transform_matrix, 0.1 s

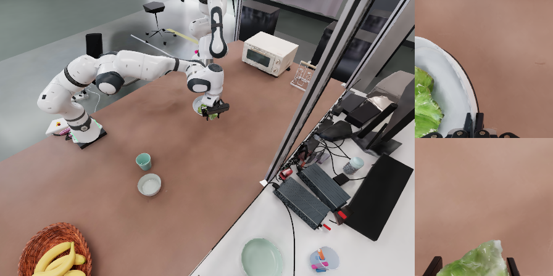R 529 46 139, -1 0 -100, -46 -89 1, 65. L 371 155 150, 38 -38 -84, -60 59 -54, 4. Camera 1101 -596 1036, -43 45 -79, 72 70 0
right matrix: 0.888 -0.460 -0.008 0.529 -0.460 -0.888 -0.002 0.046 -0.006 0.005 -1.000 0.139; gripper: 0.065
left matrix: -0.697 -0.605 0.385 0.371 -0.717 0.586 -0.378 0.155 0.003 -0.539 -0.842 0.150; gripper: 0.004

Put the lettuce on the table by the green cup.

right matrix: 0.888 -0.460 -0.008 0.529 -0.460 -0.888 -0.001 0.046 -0.007 0.004 -1.000 0.142; gripper: 0.026
left matrix: -0.698 -0.604 0.385 0.372 -0.716 0.586 -0.379 0.155 0.003 -0.540 -0.841 0.151; gripper: 0.000
